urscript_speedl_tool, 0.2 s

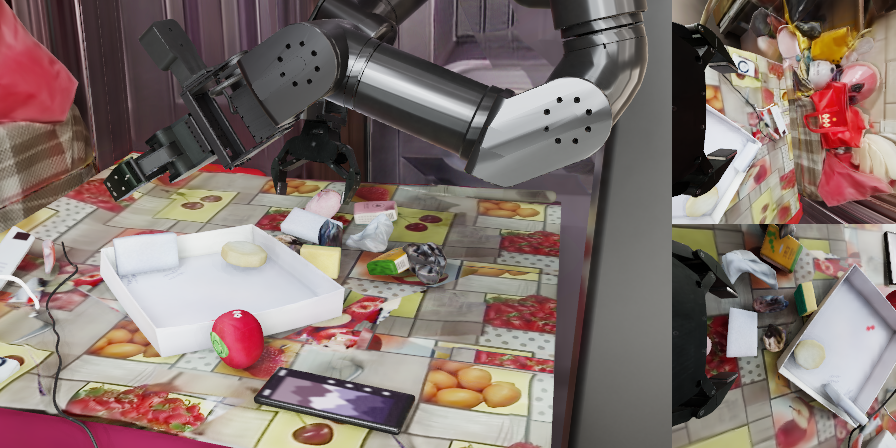R -36 459 1318, -13 95 -29, -92 0 40, 107. L -242 313 983, -75 58 33, 41 1 91, 107. Camera 510, 0 35 94, 100 -1 0

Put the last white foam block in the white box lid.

speedl(in_tool([-0.005, 0.000, 0.004, -0.02, 0.00, 0.00]), a=5) # right
rq_move(0) # right
speedl(in_tool([0.000, 0.000, 0.000, 0.00, 0.00, 0.00]), a=5) # left
rq_move(0) # left
